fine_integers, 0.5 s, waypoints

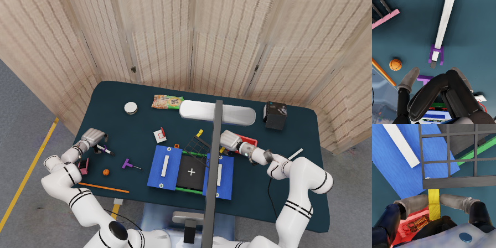R 440 -131 152, -4 8 -100, 57 82 4, 13, tips 14 97 113, 4 114 148, -8 77 94, -25 82 78, -43 75 77. L 427 488 75, -16 -40 -90, 98 -20 -8, 57, tips 23 87 128, 44 135 145, 34 76 79, 51 74 70, 61 80 51. Camera 14 26 1205, 46 3 -89, 10 -99 2
43972,-13053,15223,-9156,-29439,-965,1328,1419,9656,11325,449,11419,14808,-804,7746,9397,-2472,8169,7754,-4311,7535,7696,42653,48783,7550,22097,18386,-5662,5710,2331,8748,12757,4414,13535,14455,3423,7568,7879,5099,7445,6993,6078,8041,5117

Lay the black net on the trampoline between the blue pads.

41367,-8641,12697,-3710,-30314,-276,0,1417,9649,11349,449,11414,14806,-804,7747,9397,-2472,8170,7754,-4311,7535,7696,42667,48786,7575,22098,18384,-5660,6271,2324,8766,12737,4418,13477,14450,3423,7568,7878,5098,7445,6991,6078,8041,5117
